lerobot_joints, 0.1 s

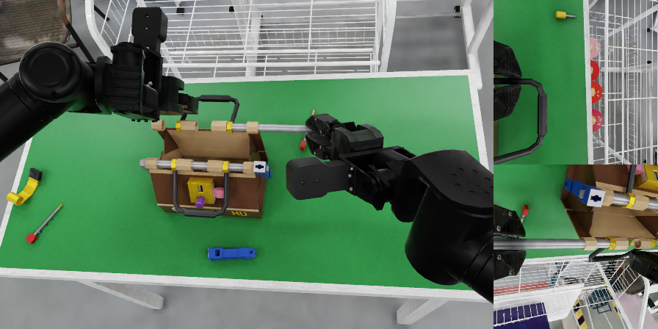R joints -60 -68 82 -118 -10 21 18, 541 -157 200, 62 50 -61, 71 -1 71, 14. L joints -74 26 -76 -73 135 43 71, 592 86 185, 38 0 -92, -2 -100 -1, 8. Camera 157 -198 915, 40 19 -90, 10 -98 -16
{"right_j1.pos": -60.5, "right_j2.pos": -68.4, "right_j3.pos": 81.6, "right_j4.pos": -117.9, "right_j5.pos": -9.9, "right_j6.pos": 21.4, "right_j7.pos": 18.1, "right_grip.pos": 15, "left_j1.pos": -74.3, "left_j2.pos": 26.2, "left_j3.pos": -75.8, "left_j4.pos": -72.7, "left_j5.pos": 135.4, "left_j6.pos": 43.5, "left_j7.pos": 71.3, "left_grip.pos": 8}

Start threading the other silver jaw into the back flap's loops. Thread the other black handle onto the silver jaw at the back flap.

{"right_j1.pos": -60.5, "right_j2.pos": -67.9, "right_j3.pos": 81.6, "right_j4.pos": -118.2, "right_j5.pos": -9.9, "right_j6.pos": 21.8, "right_j7.pos": 17.9, "right_grip.pos": 0, "left_j1.pos": -74.3, "left_j2.pos": 26.2, "left_j3.pos": -75.8, "left_j4.pos": -72.7, "left_j5.pos": 135.4, "left_j6.pos": 43.5, "left_j7.pos": 71.3, "left_grip.pos": 0}
